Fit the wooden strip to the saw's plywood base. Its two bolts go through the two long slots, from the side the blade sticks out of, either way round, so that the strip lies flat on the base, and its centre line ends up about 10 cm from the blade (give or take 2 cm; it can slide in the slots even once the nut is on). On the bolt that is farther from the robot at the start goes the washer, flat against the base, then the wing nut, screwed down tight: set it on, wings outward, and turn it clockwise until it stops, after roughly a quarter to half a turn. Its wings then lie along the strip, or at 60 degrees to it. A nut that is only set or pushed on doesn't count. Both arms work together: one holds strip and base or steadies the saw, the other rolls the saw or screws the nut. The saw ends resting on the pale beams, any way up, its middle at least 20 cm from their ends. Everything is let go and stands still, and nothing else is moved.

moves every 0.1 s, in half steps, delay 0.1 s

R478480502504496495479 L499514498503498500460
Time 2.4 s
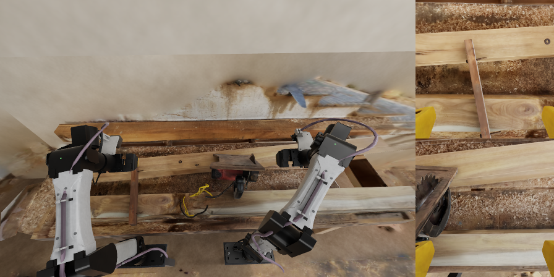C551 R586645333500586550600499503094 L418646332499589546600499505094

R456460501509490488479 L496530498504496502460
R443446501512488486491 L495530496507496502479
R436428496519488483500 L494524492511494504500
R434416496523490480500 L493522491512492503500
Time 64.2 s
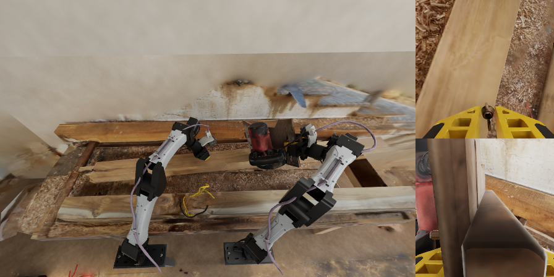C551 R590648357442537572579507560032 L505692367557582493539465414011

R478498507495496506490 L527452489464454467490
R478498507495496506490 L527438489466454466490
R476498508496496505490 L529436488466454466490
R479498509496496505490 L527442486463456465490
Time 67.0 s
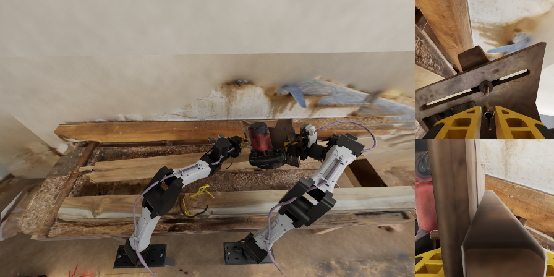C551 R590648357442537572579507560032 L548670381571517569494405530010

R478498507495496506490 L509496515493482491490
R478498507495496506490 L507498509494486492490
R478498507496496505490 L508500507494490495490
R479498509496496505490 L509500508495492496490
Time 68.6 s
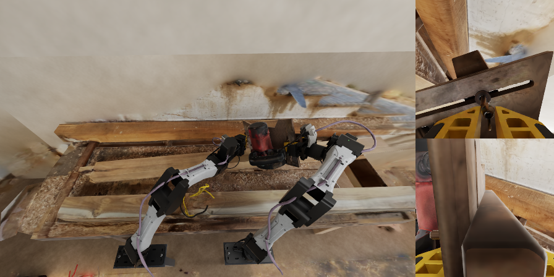C551 R590648357442537572579507561032 L552671384564517575487406532010

R476498508495496506490
R478498507496496508490 L506500501
R478498507496496508490 L514502502500504500490
R476498508496496505490 L513504500
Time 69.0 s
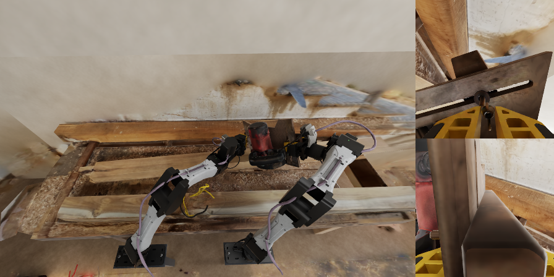C551 R590648357442537572579507561032 L553670385564517575487406532010

R478498507496496505490 L513512500
R478498507496496508490 L516514501
R476498508496496508490 L516512501
R476498508495496506490 L515510503
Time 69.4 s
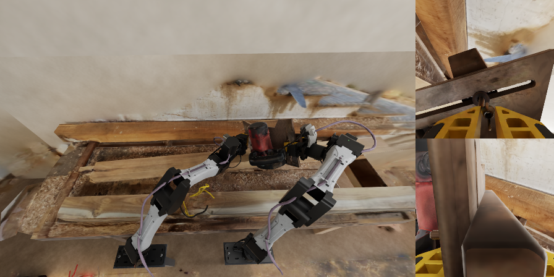C551 R590648357442537572579507561032 L554670385565517575487406532010

R476498508495496506490 L515506506
R478498507496496508490 L512506506
R478498507496496508490 L507506502
R476498508495496506490 L504508499
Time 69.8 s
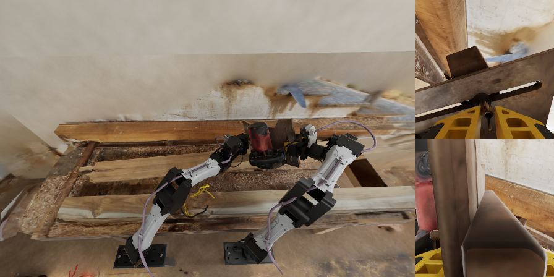C551 R590648357442537572579507561032 L556671386565517574487406532010

R478498507496496505490 L503508498
R478498507495496506490 L503508498
R478498507496496508490 L503508498
R478498507496496505490 L502506499
R476498508496496505490 L502506499
R476498508496496508490
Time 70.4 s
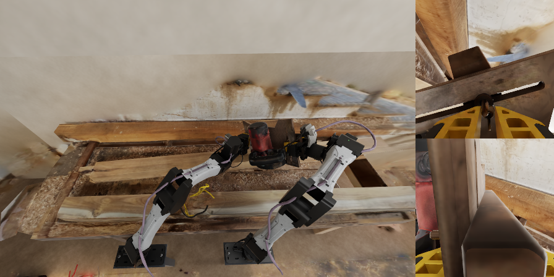C551 R590648357442537572579507561032 L556671386565517574487406533010

R478498507496496508490
R478498507495496506490
R478498507495496506490
R478498507496496505490 L501502502
R479498509496496505490 L503504500
R478498507496496505490 L504502502
R478498507495496506490 L504498502
R478498507496496508490 L504492502
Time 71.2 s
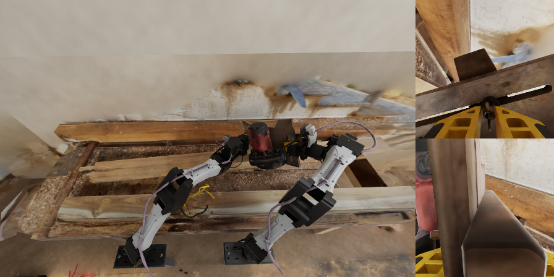C551 R590648357442537572579507561032 L557673386565518574488406533010

R478498507496496505490 L504490502
R478498507496496505490 L504490502
R476498508496496508490 L504494502
R476498508496496508490 L504496502
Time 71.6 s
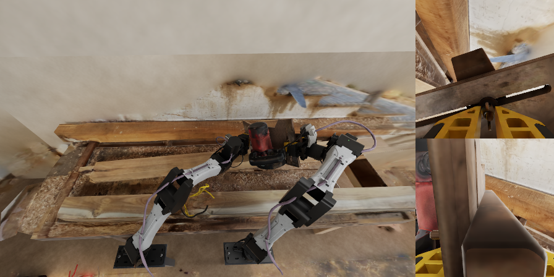C551 R590648357442537572579507561032 L557672387565517574487406533010

R478498507495496506490 L504498502
R478498507495496506490 L504498502
R478498507496496505490
R479498509496496505490
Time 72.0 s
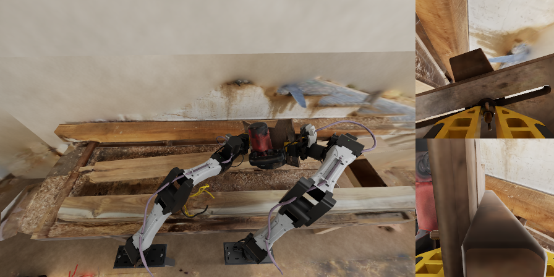C551 R590648357442537572579507561032 L557672387565517574487406533010

R476498508496496508490
R478498507496496508490
R476498508495496506490
R478498507495496506490
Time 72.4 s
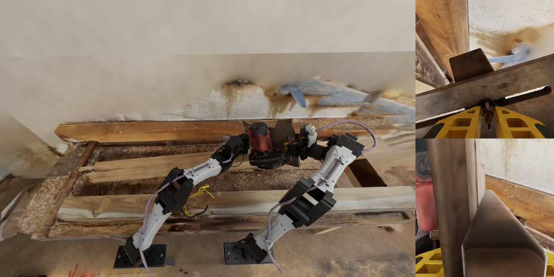C551 R590648357442537572579507561032 L557672387565517574487406533010

R478498507496496508490
R478498507496496505490 L503498500513504510490
R479498509496496505490 L507496502525504519490
R478498507496496508490 L507498502536506527490
R476498508496496508490 L504498502542506531490
R476498508496496505490 L503498500544504534490
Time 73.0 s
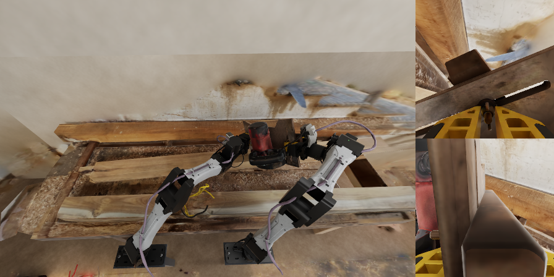C551 R590648357442537572580508560032 L558672388565515575496403523010

R476498508498494504490 L502500499545504536490
R475498507498494504490 L500500497548504536490
R475496507500492503490 L499502496547504537490
R475496507500492503490 L499502496547504537490
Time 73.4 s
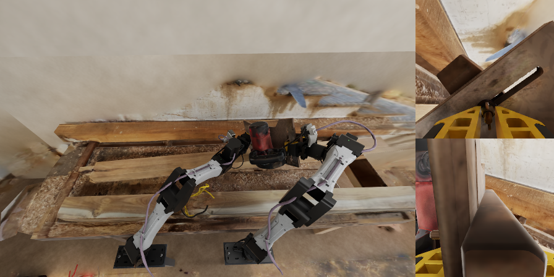C551 R590648358442537573580509559032 L559672388565509575512401502010

R475496507501492502490 L498502494547504537490
R475496507501492502490 L498504494547504537490
R475496507500492503490 L498502494548504539490
R475496507500492503490 L498504494546506540490
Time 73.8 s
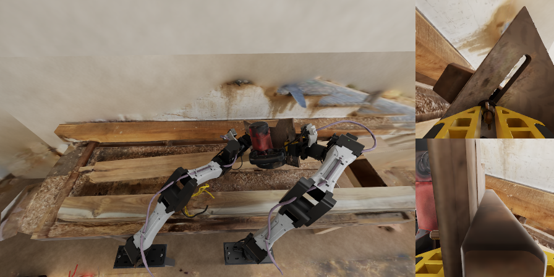C551 R591648358442537573580509559032 L559671388565503576528406480010

R475496507501492502490 L498504494546506540490
R475496507501492502490 L499504496545508539490
R475496507500492503490 L499504496545508539490
R473496508500492503490 L501504494546508540490
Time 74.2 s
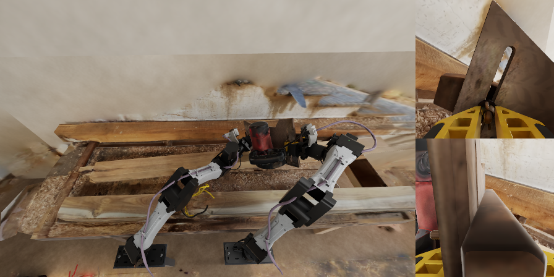C551 R591648358442537573580509559032 L559671388566499575543418461010

R473496508502492503490 L499504493548510539490
R473496508502492503490 L499504493548510539490
R473496508502492503490 L501504492546510540490
R473496508502492503490 L501504492546508540490
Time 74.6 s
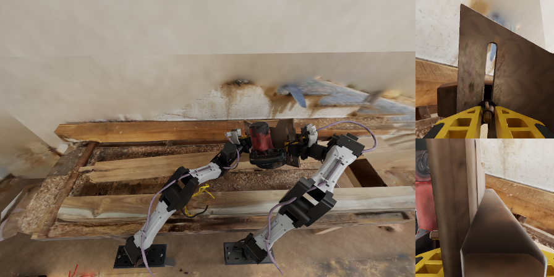C551 R591648357443538573580509559032 L559671388569494572554437444010

R472496506501492504490 L499504493547508537490
R471496508501492504490 L498504494547508537490
R473496508502492503490 L498504494547508537490
R473496508502492503490 L498504494547506537490
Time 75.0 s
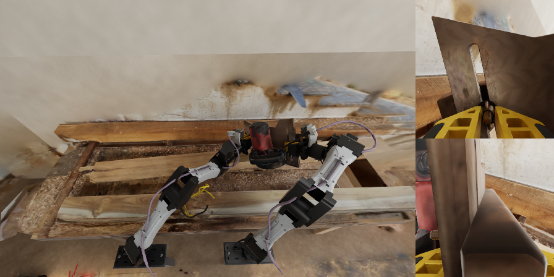C551 R591648357443538573580509559032 L559671388572492569561461431010

R472496506501492504490 L498504494547506537490
R472496506501492504490 L499504496547506537490
R473496508501492504490 L499504496548506539490
R473496508501492504490 L499504496548506536490
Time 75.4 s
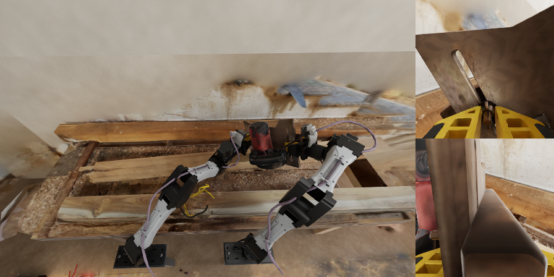C551 R591648357442538572580509559032 L560671387576491565563487424010

R475496510501492504490 L499504496548506536490
R475496510501494504490 L500504497535504526490
R475496510501494504490 L500504497523504517490
R473496508498494507490 L500504497513502510490
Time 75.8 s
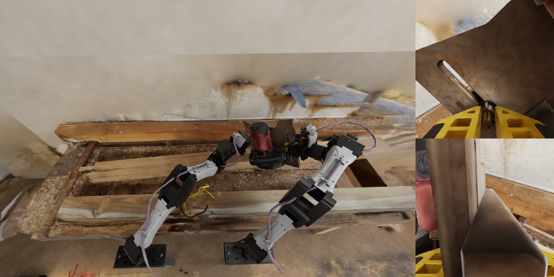C551 R590648357442538572580508560032 L560671387579490561562511422010

R473496508498494507490 L500504497508502507490
R475496510499494506490 L500504497505502504490
R475496510499494506490 L500504497
R475496510499494506490 L500504497
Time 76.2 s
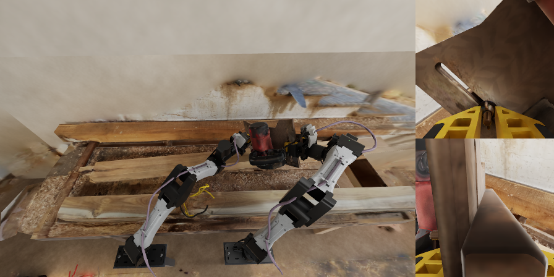C551 R590648357442538572580508560032 L560671387579490560561516422010

R475496510499494506490
R473496508498494507490
R473496508498494507490
R475496510499494506490
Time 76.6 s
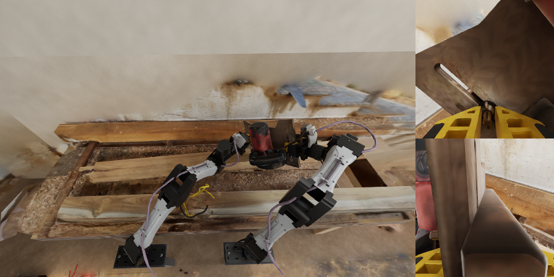C551 R590648357442538572580508560032 L559671387580490560561517422010

R475496510499494506490
R475496510499494506490
R475496510498494507490
R475496510498494507490
R475496510499494506490
R476496511499494506490
R475496510499494506490
R475496510499494506490
R475496510499494506490
R475496510498494507490
R475496510498494507490
R475496510499494506490
R476496511499494506490
R475496510499494506490 L500502500510502510490
R475496510498494507490 L500500500522502518490
R475496510498494507490 L502498499534504527490
R475496510499494506490 L502496499539504531490
R476496511499494506490 L503494500540504532490
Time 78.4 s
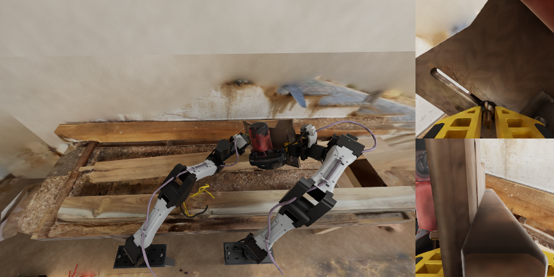C551 R590648357442538572580507560032 L559671386581489558558529424010

R475496510498496507490 L501492502541504534490
R475496510498496507490 L501488502541504534490
R475496510498496507490 L501486502541504534490
R475496510498494507490 L501484502541502534490
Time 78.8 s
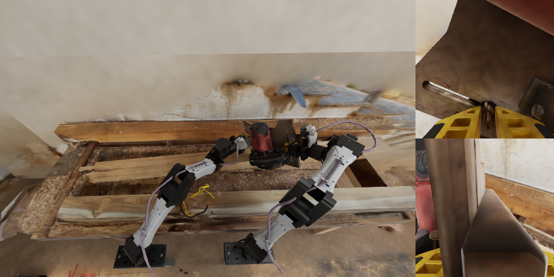C551 R590648357442538572580508560032 L560672386584491553549552430010

R473496511499494508490 L500482503543502533490
R475494510499494506490 L500482503544502531490
R473494511499494506490 L500480503544502531490
R473494511501494507490 L498480504544502531490
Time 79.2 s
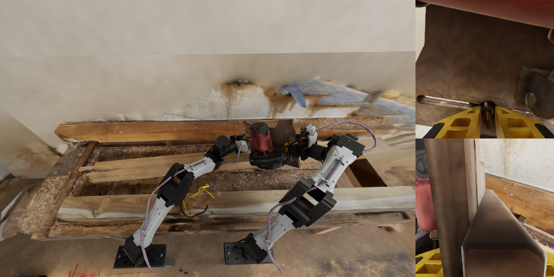C551 R590648357442538572580508560032 L560672386587495549538572441010

R473494511501494507490 L498480504544502531490
R473494511501494507490 L496478505544500531490
R473494511501494507490 L496478505544500531490
R472494509501494507490 L496476505536500523490
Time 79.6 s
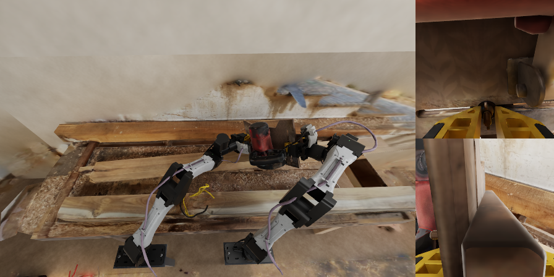C551 R591648357442538572580508559032 L560673386589500546524585454010

R472494509501494507490 L496476505529498515490
R472494509501492507490 L496478505523498510490
R470494510501492507490 L495478506518498507490
R473494511502494506490 L495478506515498506490
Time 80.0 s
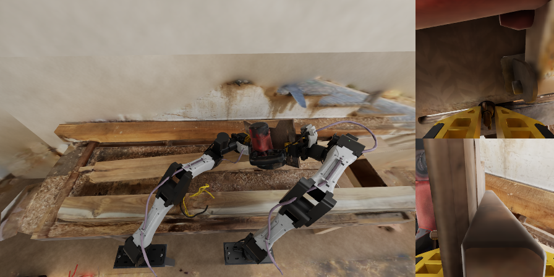C551 R591648357442538572580508559032 L560673386589501546519590461010

R474494512502494506490 L496478505514498505490
R470494510501494507490 L496478505511498504490
R470494510501492507490 L496478505510498503490
R472494509501492507490 L495478504508498501490
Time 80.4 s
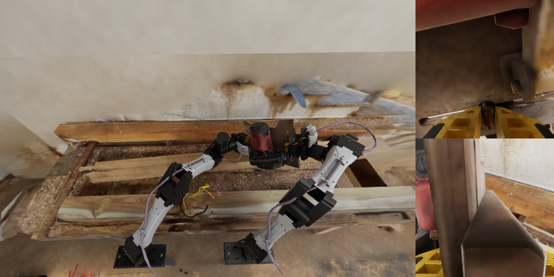C551 R591648357442538572580509559032 L560673386589502545517591463010

R473494511501492507490 L495478504508498501490
R474494512501492504490 L495478504508498501490
R474494512502492506490 L494478505508496501521
R474494512502494506490 L495478506507496499521
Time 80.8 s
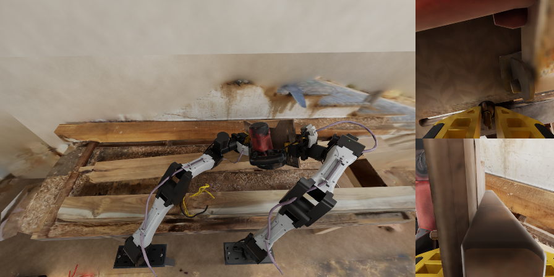C551 R591648357442538572580508559032 L560673386589502545516592464013

R473494514502494506490 L495476506504496499516
R471494512499494508490 L495476506
R471494512499494508490 L496474505498496494500
R471494512499494508490 L496472505499496493500
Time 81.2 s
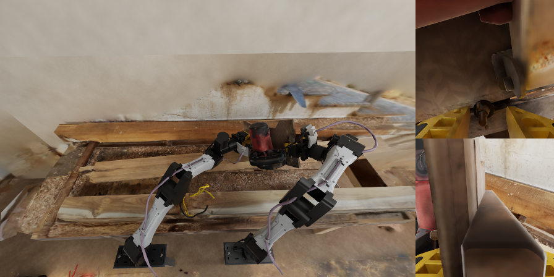C551 R590648357442538572580508560032 L560674385589504545513594467031

R473494511499494508490 L495472504498498494500
R471494512499494508490 L485478491498498494500
R473494511501494507490 L475482481499498493500
R473494511499494508490 L458492469498498497500
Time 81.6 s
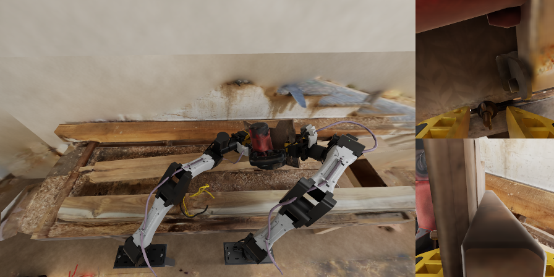C551 R590648357442538572580508560032 L560672385589501545515593467031

R473494511499494508490 L450512465490500500500
R473494514499494508490 L433518476488496501500
R474494512499494508490 L421516486488494501500
R474494512499494508490 L430514501491494502500
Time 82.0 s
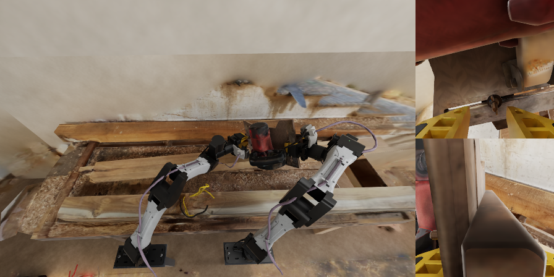C551 R590648357442538572580508560032 L553669379589500546517593467031

R460490513500490500490 L422508517493490501500
R448484515501484492490 L419508520494488502500
R441482515503480488490 L416512519492488503500
R435480515504478482490 L411506526494486502500
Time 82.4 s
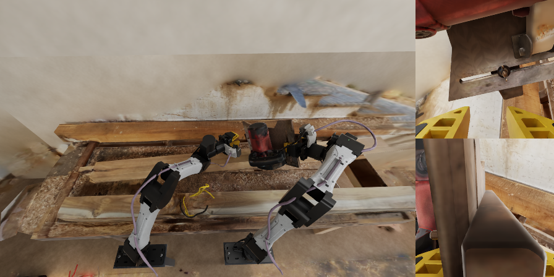C551 R589648357442540571578504562032 L542668381586500551520592466031

R435480515504478482490 L408504525496486501500
R437482513503480485490 L410508524496488501500
R436484512503480485490 L410510524494488502500
R436486509502482486490 L410510524494488502500
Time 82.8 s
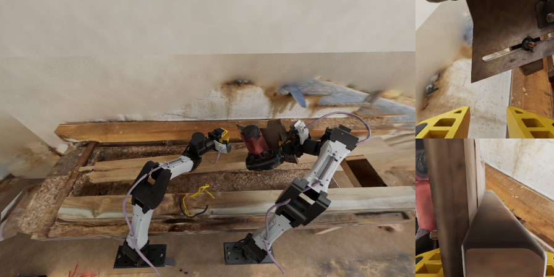C551 R582645358442547566571491569032 L528665386581500558523592468031

R438486508500484487490 L413510522494488502500
R438490505499486488490 L412510520494488502500
R440492504500488490490 L412512520494486502500
R442494500499490493490 L412514520494488502500
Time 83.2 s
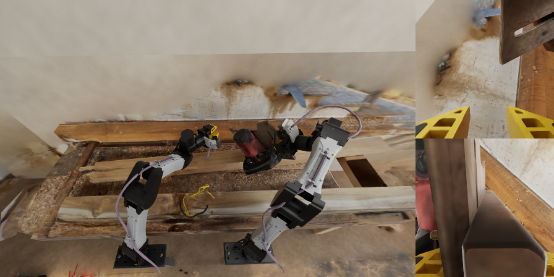C551 R574643358443555561561478576032 L515663391576500565525592471031

R444496496499492493490 L412514520494488502500
R444498496501492494490 L410514521494488502500
R445498494499494496490 L413514519494488502500
R439502489502494493490 L442520510493492501500
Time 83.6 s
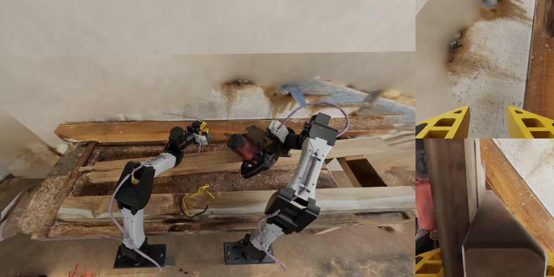C551 R567643356448562558550467580032 L501660396570499571528592474031

R435504485504496489490 L470526498491498502500
R429508479505496486490 L491530492491502502500
R429512477507498487490 L493530491491502502500
R432516471509500488490 L493530491491502502500
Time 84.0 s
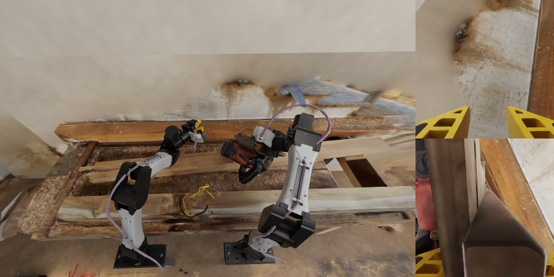C551 R556645353455568558535454581032 L496659398568499573529592475031

R437518468509502488490 L494530492491502502500
R446520466510504487490 L494522495494500502500
R452520464510506487490 L493514498
R459520463511508489490 L493508501
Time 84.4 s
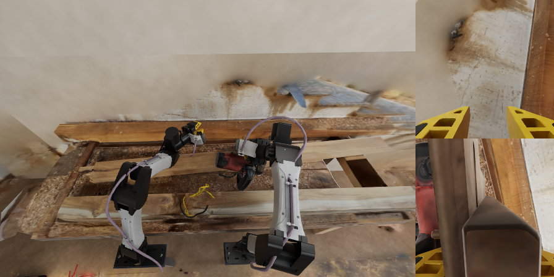C551 R544651348463571560517441579032 L496662396569501573528592472031

R467516467512510493490 L496502501
R474508480507510499490
R476506486506506501490
R478508484506504501490
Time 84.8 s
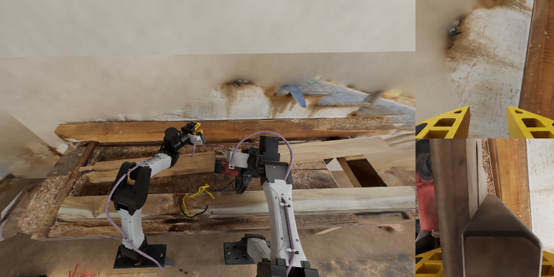C551 R540655343471570566510434574032 L495663397568502573528592471031

R478510484504504499490
R484504489
R485504491501504504490
R485504491502504506490
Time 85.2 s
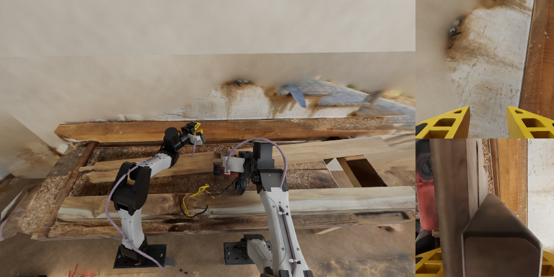C551 R538657341475569568505431572032 L495663396568502573528592471031

R484506489501502504490
R484506489502500503490
R481508489501498502490
R483508491501498502490
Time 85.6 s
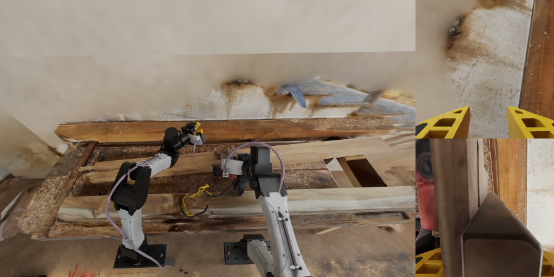C551 R537659340477567570505429570032 L495663396568502573528592471031

R485504494
R486504495
R488504494
R488504494498496504490
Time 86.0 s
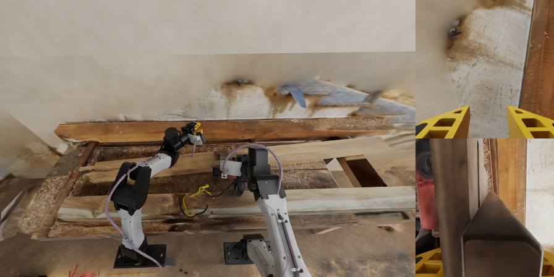C551 R536659339478567571504428569032 L495663396568502573528592471031

R488504494498496504490
R488504494498496504490
R489504496498496504490
R491504495496496505490
R491504495498498504490
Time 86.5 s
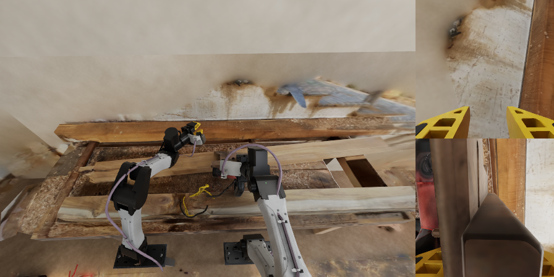C551 R536659339478567571504428569032 L495663396568502573528592471031

R492502496498498504490
R492502496498498504490
R494502495
R495502496
R495502496
R495502496
R495502496
R493502498
R493500498
R493500498
R496502498500498503523
R497502500500498503523
R499502498500500500519
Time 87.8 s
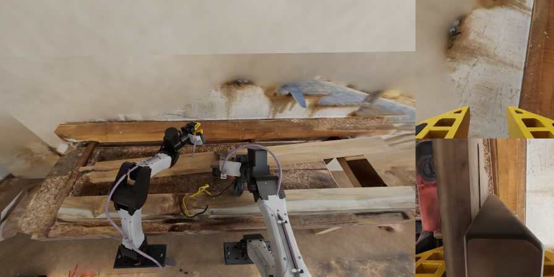C551 R535660339475567570505429570044 L495663396568502573528592471031

R518496507504504489500
R527480489505506486500
R531464471505504486500
R537444459507504487500
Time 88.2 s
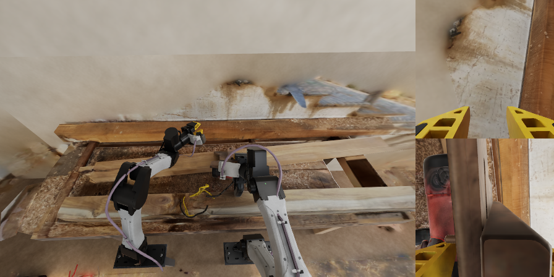C551 R533660337472567568507430571054 L495663396568502573528592471031

R541432455511504484500
R545424450512504483500
R548422451514506482500
R544440469515506481500
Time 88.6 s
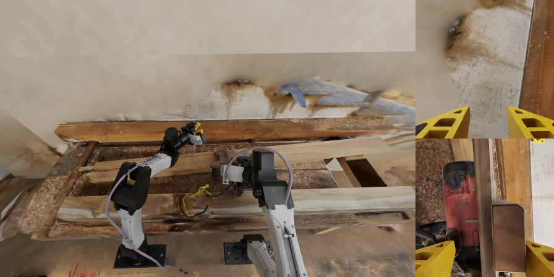C551 R534653329470569566508433574056 L495663396568502573528592471031

R539456488517506479500
R536468500516506478500
R536472505513506477500
R536472505513506477500
